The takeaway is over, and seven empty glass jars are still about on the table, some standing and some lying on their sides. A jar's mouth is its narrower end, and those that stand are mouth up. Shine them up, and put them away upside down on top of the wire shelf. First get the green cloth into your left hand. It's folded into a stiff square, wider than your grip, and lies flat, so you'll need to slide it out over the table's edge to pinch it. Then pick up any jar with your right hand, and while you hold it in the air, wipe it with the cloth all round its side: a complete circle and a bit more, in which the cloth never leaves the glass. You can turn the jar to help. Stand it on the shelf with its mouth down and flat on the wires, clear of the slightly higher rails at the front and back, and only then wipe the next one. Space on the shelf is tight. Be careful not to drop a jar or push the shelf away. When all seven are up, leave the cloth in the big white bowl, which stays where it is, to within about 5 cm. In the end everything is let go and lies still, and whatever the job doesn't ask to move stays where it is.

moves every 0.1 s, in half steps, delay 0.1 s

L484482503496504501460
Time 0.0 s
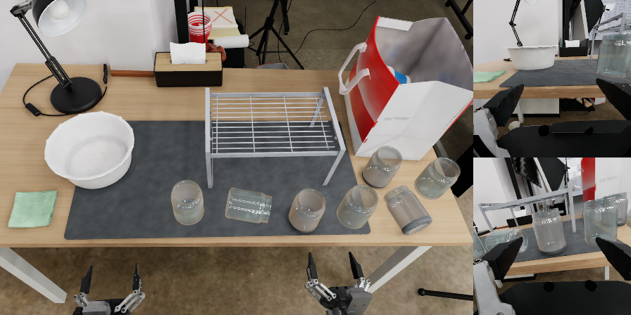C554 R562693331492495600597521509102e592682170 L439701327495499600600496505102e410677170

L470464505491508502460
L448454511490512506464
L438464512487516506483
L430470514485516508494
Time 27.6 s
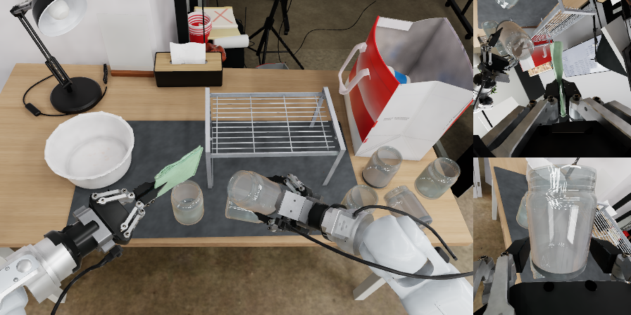C554 R518667351433549556532451581075e626660247 L477632337568516572437463568006e366622214

R459452499506470476490 L503500497569518575495
R460452501508470476490 L504500496569518575495
R462456502508470476490e478440578 L504500496539510540495
R463458504507470475490e473438578 L504502496508504509495
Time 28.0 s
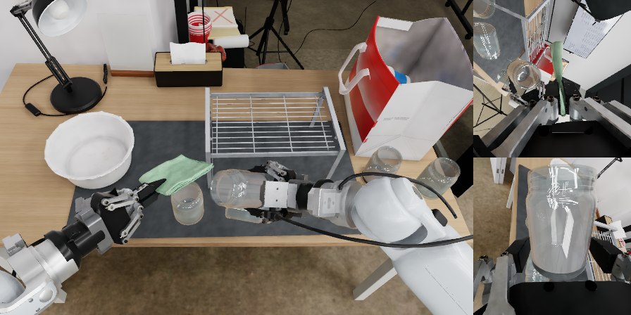C554 R510659349432559543504445583075e623651263 L477632337567516572477412541006e366621214

R466462507509472474490 L504500496
R466464507510474472490 L503500497
R471470507509476471490
R474472507509476471490
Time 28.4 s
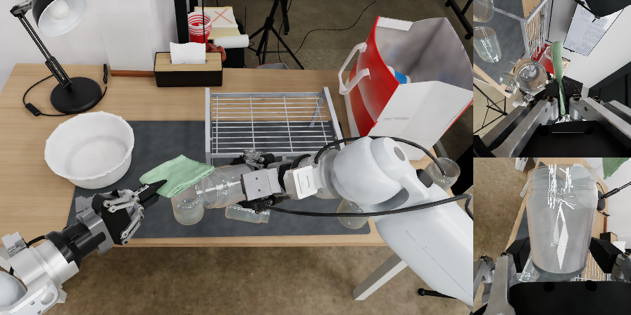C554 R503654349437571532476443579075e616640277 L477632337568517572479411540006e366621214

R482480510510480469490
R488486513510482467490e466410543
R489490512506482465490e465398539
R494490514505482463490
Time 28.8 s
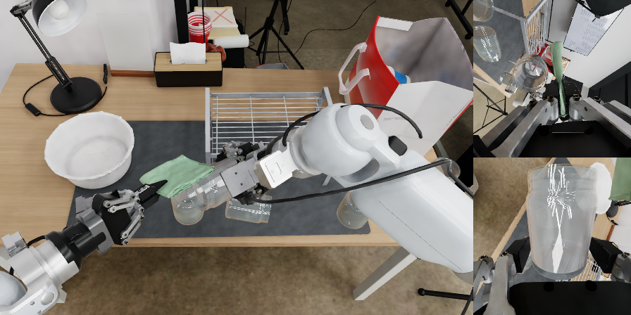C554 R500652350450582527452448571075e608626287 L477632337568516571479411540006e366621214

R492490515502482466490
R491490516500482467490
R494490514501490480490e468426512
R494486511501494489490e480426502
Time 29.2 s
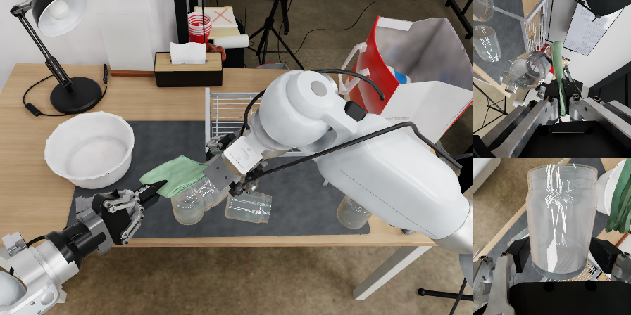C554 R498651351467592522433461563075e598613294 L477632336568516571479411540006e366621214

R502486514501492486490
R495486510499492487490
R496490504e487466501
R500494503e500474494
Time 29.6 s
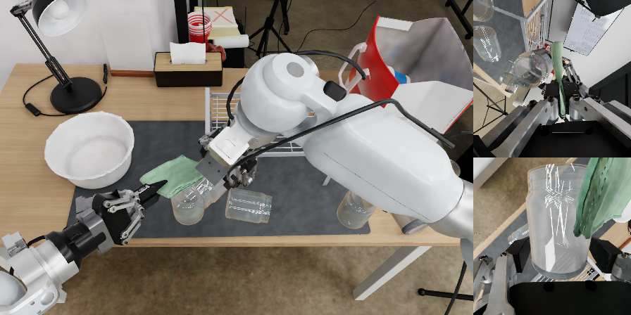C554 R497650352473594520427467559075e593603295 L477632336568516571479411540006e366621214

R502496506
R501496504
R500494503
hold
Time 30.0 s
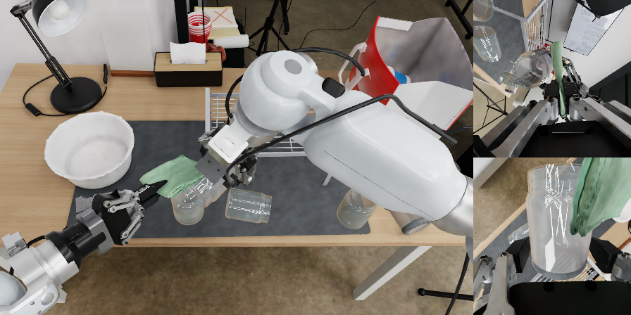C554 R497649353474594520427467559075e593600295 L477632336568516571479411540006e366621214

hold
hold
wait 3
R496486504
R491472508500502503490
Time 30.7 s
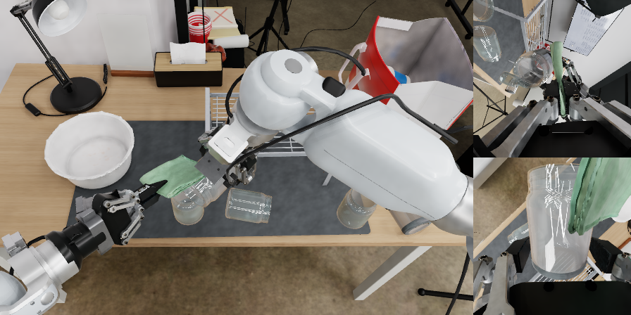C554 R497649353474594520427467559075e593600295 L477632336568516571479411540006e366621214

R494474502502500506490e508466488 L500500500492498491495
R501484499505496509490e527466479 L501502499483496483495
R509486498509494516490 L503506497468494467495
R507486493510492523490 L504508496456492454495
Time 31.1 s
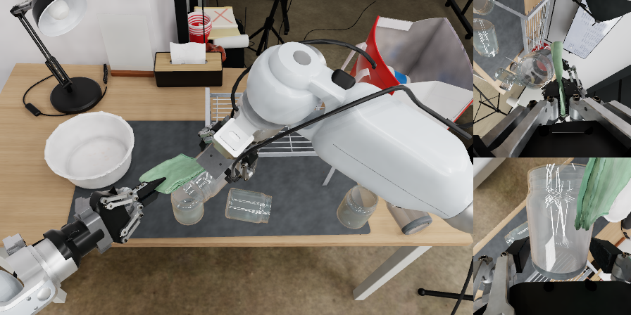C554 R497645353469593521428462558075e596596292 L477631337568515572469417547006e366621214

R505484490510492529490e569518463 L503510497448488447495
R501480489509492532490e566520460 L502510496444488446495
R502478493509494532490 L505508493444490443495
R499478496508496533490 L506508495447490443495
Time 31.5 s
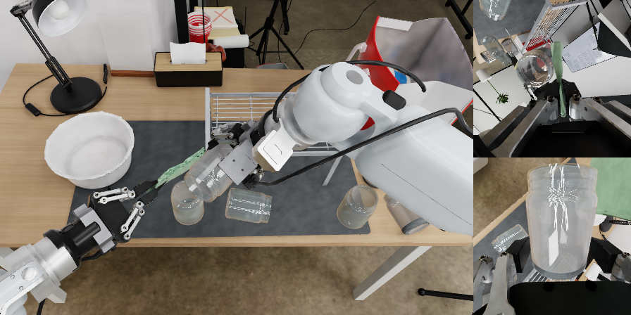C554 R499642352450583525434445551075e609600285 L477631337568515572438458567006e366622214

R496476498507500534490 L506510495444490443495
R493476498505502536490 L507508493444490443495
R492478500505506536490 L507504493447490443495
R490480501507508534490 L510504491445490442495
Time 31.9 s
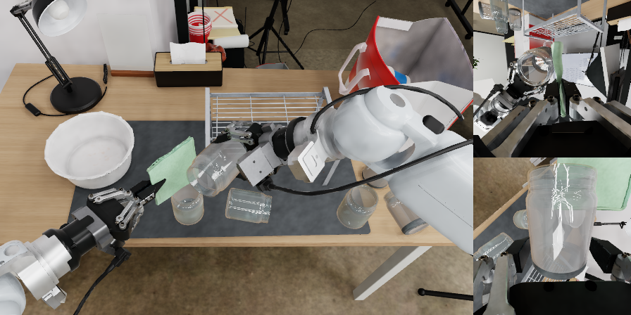C554 R499638353432567529450428549075e619609277 L476631337567515573426516565007e366623214

R487482501505512533490 L510502491445490442495
R486486499505514533490 L510498491447490440495
R484490501508514530490 L510496491447490440495
R484496501508516527490 L507496493448490442495
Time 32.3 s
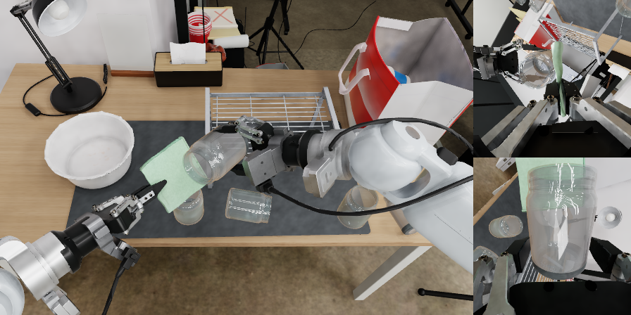C554 R497632355421547540475416548075e626616271 L477632337567515573440569540007e366624214

R483500502508518525490 L507492496448490442495
R480504499509518522490 L506494498448490442495
R479506500512518519490e500542497 L504494499448488442495
R479510500512520516490e494544502 L503494497448488442495
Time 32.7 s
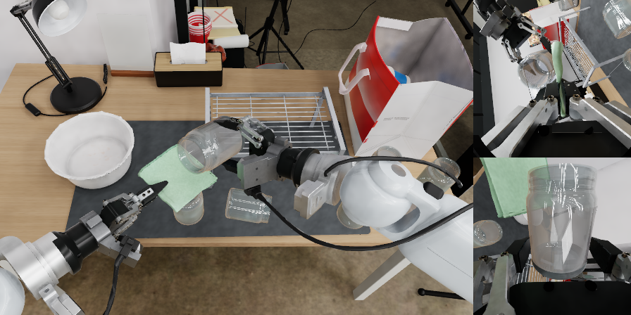C554 R495630358422528556498410543075e628622267 L477632336567515573476597502007e367625214

R476512500513520518490 L503494497448488442495
R473514497516518515490 L501492499448488442495
R475522499518518511490 L501494499447488443495
R476524500519516510490 L501494501448488445495
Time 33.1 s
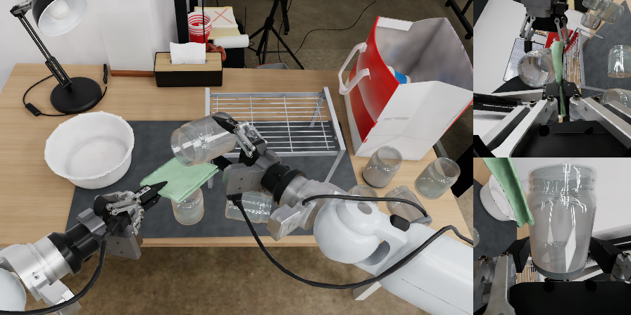C554 R493629362430511571515406529075e626630269 L478632336567516573520590462007e367626214

R477528499522514510490 L501492501449488443495
R482528500524514508490 L499494501448486442495e501502499
R483534499524514508490 L497494503448486442495e500502497
R487536501526512509490 L496492504449486443495
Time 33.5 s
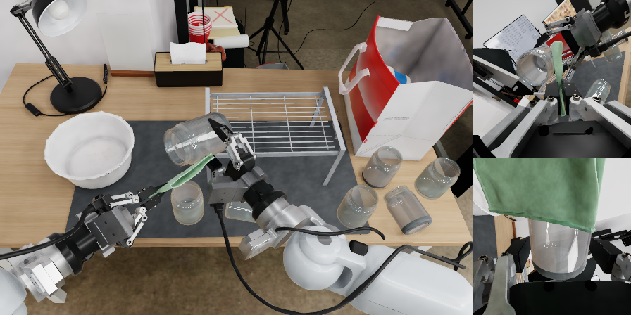C554 R490631363439491579524403508075e621639273 L478632336567516572556552436007e367628214

R492536500528508507490 L497492505448486442495
R494538500529508506490 L494490508449484443495
R496532498529504506490 L493492507449484443495
R497534497529502506490e472560493 L491492508449484443495
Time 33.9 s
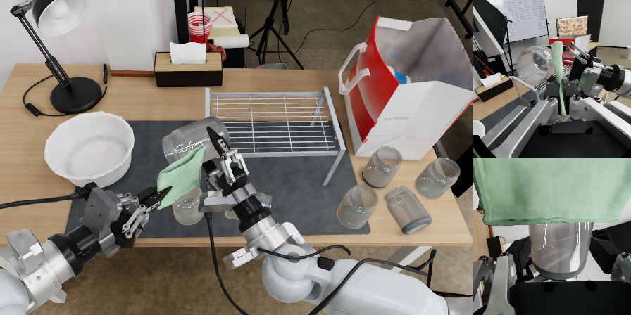C554 R489634363446469578530406484075e614649275 L479632335568517572573495432007e368632214

R503526495532500509490e474560489 L491496508447484443495
R506524495531498510490 L491498508447484443495
R509516492531496510490 L491498508447484443495
R508514491529492512490 L493500507447484443495
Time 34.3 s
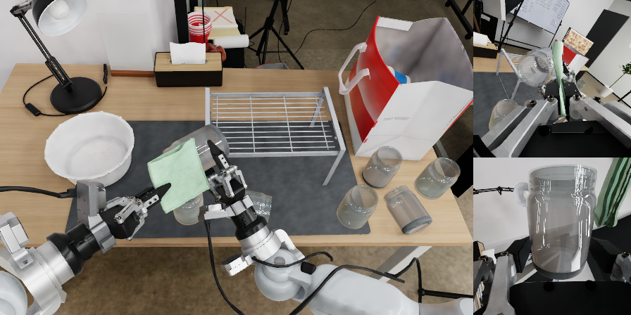C554 R490639362447449568536414464075e609659274 L478631336568517572565441452007e370640213

R508512488526490511490 L491500508449486446495
R509508489523492511490 L494504505455488452495
R508504491516494509490 L493502507467490465495
R506500489514494509490 L494504505471492470495
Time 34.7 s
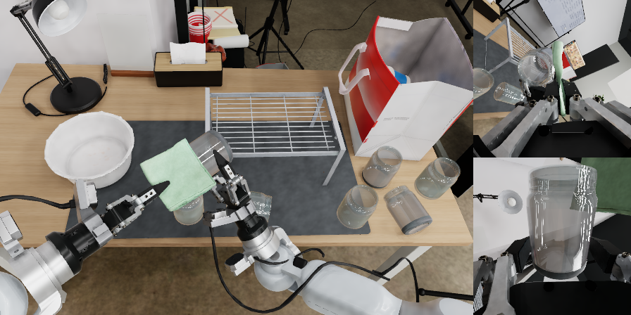C554 R491641360448435555545424452075e604663275 L478631336568516571539409484007e372646214

R506494486515492511490 L496504504469490468495
R505494485516492512490 L496506504467490465495
R503494492511496509490e480520499 L499506501480496480495e525556507
R500494497e490514495 L497506503493498495495e522548507
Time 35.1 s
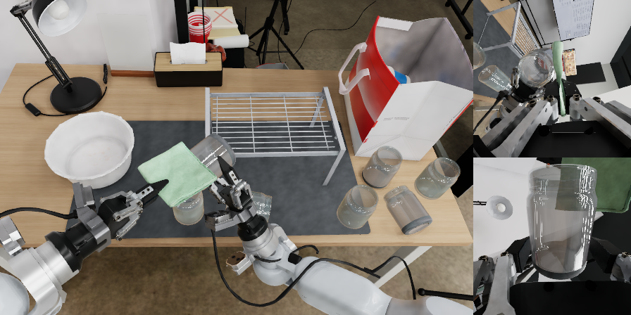C554 R493641358450427546552432448075e601666276 L477631336568516572518402505007e373650214

R500492497 L498504504
R500492497 L499504501
R499494496 L499506501
R499494496 L499506501
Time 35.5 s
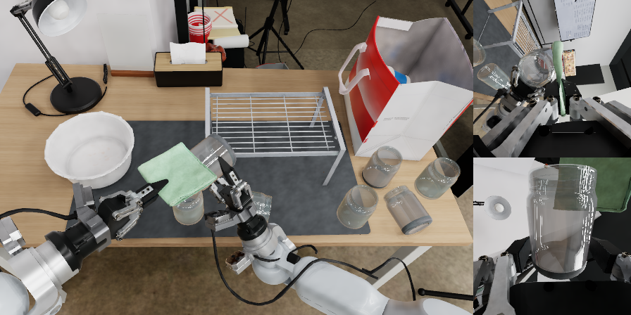C554 R493641358451426545553433447075e600667275 L477631337568516572516402506007e376655215

R499494496 L499506501
R499494496 L499506501
R499494496 L500504500
R497494497 L500504500
R499496499 L500504500
R499496499 L500504500
R499496499 L500504500
L500504500
L500504500
L500504500
R505516514499502496490 L500504500
R511534530498504491490 L500504500
R515536559495512483490 Le518534505
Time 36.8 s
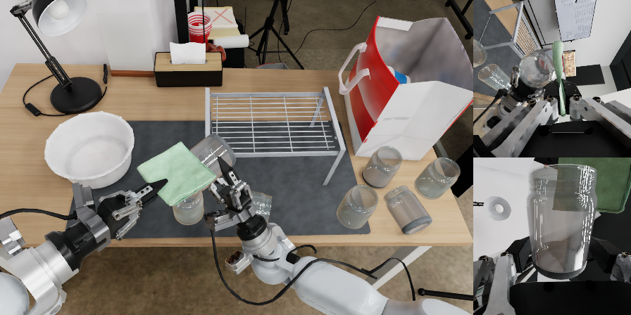C554 R493641358450426545552433447075e599667275 L477632337567516572517402507007e376656215

R518534580493520474490 Le525546507
R519522569493518477490 L503488497
R517518568493516474490 L500486500
R514516576492516470490 L500494500e525538510
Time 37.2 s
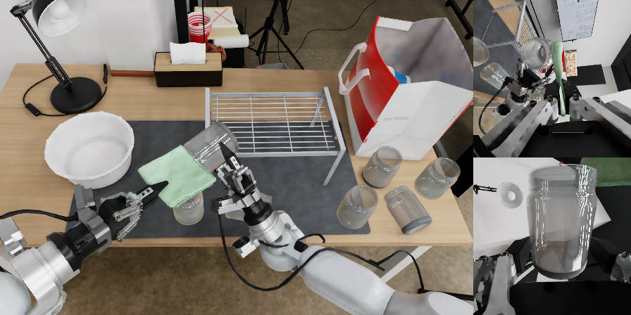C554 R494644370445434551538426445075e601664277 L477633337568517572517402508007e379660215

R515510559496514477490e514480504 Le533550510
R513506560497512476490e512478505 L501494499528506529495
R516510575493514468490 L500496500555512558495
R522504564494514476490 L501504499540510545495
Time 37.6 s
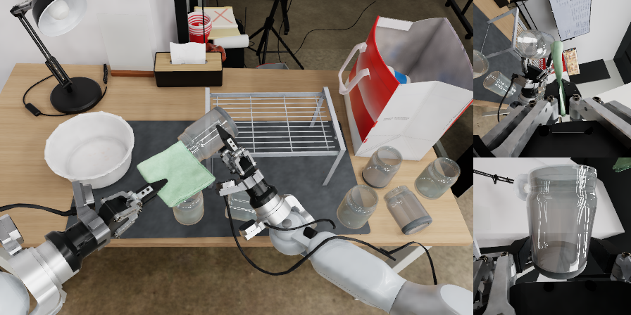C554 R494643381439445557520419444075e603658279 L477631337567516572531405492007e380663216

R519502561497514476490 L500510500541510546495
R512510570495514467490 L497508503557512564495
R519504558497510476490 L497510503536508543495e472452493
R524502557499512474490 L494506505539508543495e464430492
